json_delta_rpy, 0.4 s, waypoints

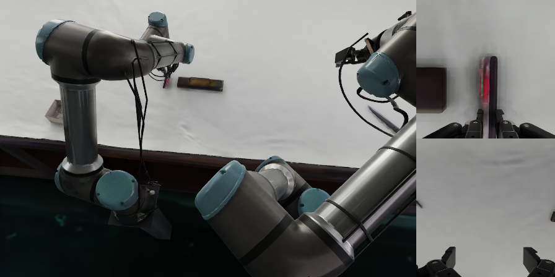R 378 -364 437, 50 -2 -87, 0 100 -2, 88. L 659 289 18, -1 0 -100, 0 100 0, 18. Camera -184 24 954, 47 2 -88, 9 -100 2

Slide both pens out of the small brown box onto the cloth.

{"left": {"position": {"x": -0.5, "y": 0.1, "z": -1.8}, "grip": 0.34}}
